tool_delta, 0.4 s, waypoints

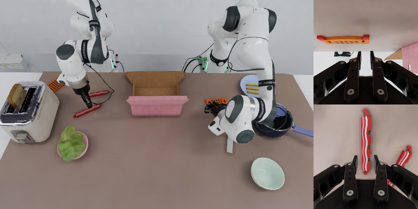R -343 843 603, 0 100 -1, -52 0 86, 36. L 307 847 613, -9 54 84, -99 -1 -10, 22. Camera 900, 1 81 58, 100 -2 0

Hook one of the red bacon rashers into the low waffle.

R500500500500500500501 L505505503498497498499
